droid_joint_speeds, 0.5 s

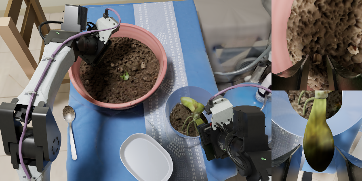R joints 1 55 33 -33 -11 -15, 230 -223 92, 56 20 -80, 32 -95 -1, 54. L joints -12 135 121 -43 15 34, 550 105 100, 46 -37 -80, -74 -66 -13, 29. Camera 53 -2 824, 44 -2 -90, -8 -100 -2

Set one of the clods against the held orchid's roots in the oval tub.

[0.00, 0.00, 0.00, 0.00, 0.00, 0.00, 0.67, 0.00, -0.01, -0.01, 0.00, 0.01, 0.00, 0.94]
